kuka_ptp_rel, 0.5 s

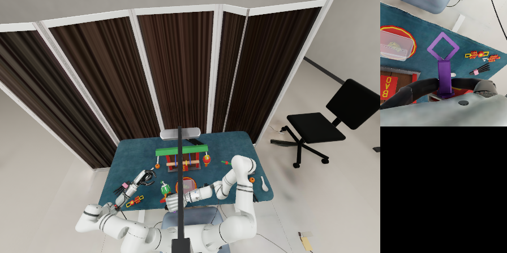R joints 90 -59 2 -129 -87 46 -57, 180 106 318, 33 33 -89, -43 89 17, 15, tips 3 106 104, -9 121 136, -14 82 80, -29 82 69, -48 84 66. L joints -27 -67 -3 -77 112 89 -85, 313 209 347, -35 -91 21, 93 -31 20, 21, tips -5 98 109, 14 116 136, 14 82 76, 29 81 63, 47 85 58. Camera -106 -20 1255, 69 -2 -73, -7 -100 -4

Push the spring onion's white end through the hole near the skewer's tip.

R: PTP_REL {A1 -0.91, A2 3.57, A3 -2.83, A4 4.10, A5 -11.96, A6 0.72, A7 -2.48}
R: GRIP(0.0)
L: PTP_REL {A1 2.82, A2 1.19, A3 0.54, A4 -1.71, A5 -6.21, A6 -7.57, A7 8.36}
L: GRIP(27.1)
